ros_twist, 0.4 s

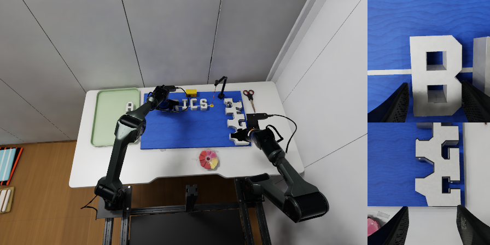R 231 -297 174, 49 0 -87, 0 -100 0, 50. L 487 83 33, 26 -1 -96, -2 -100 0, 50. Camera -169 14 1057, 47 -3 -88, -6 -100 0

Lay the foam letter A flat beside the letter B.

right_twist: {linear: {x: 0.000, y: 0.000, z: 0.000}, angular: {x: 0.00, y: 0.00, z: 0.00}}
right_gripper: {position: 0.049}
left_twist: {linear: {x: 0.004, y: 0.070, z: 0.090}, angular: {x: 0.01, y: 0.02, z: 0.00}}
left_gripper: {position: 0.049}
